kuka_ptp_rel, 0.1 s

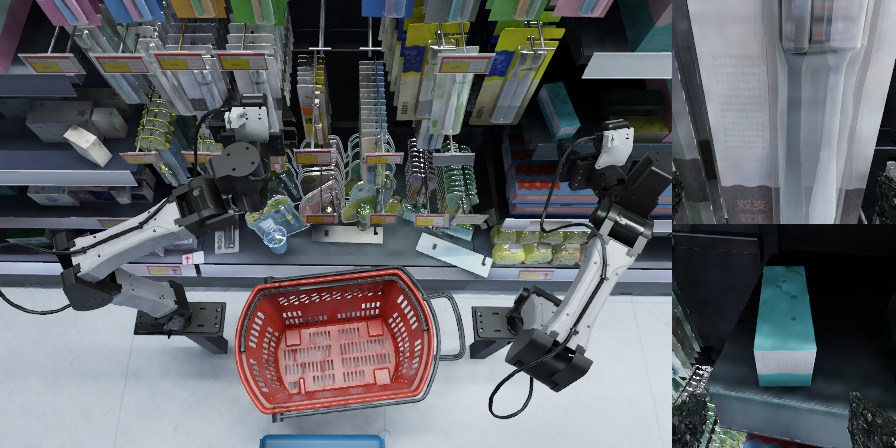R joints -32 49 62 -39 -39 -17, 279 -446 758, 92 17 -35, 17 -98 -1, 71. L joints -67 76 85 -10 -69 1, 278 161 889, 100 3 -1, 3 -100 -3, 94. Camera -254 -5 1607, 39 3 -92, 2 -100 -2

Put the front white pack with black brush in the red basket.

R: GRIP(70.8)
L: PTP_REL {A1 0.48, A2 0.20, A3 0.01, A4 0.17, A5 0.42, A6 0.05}
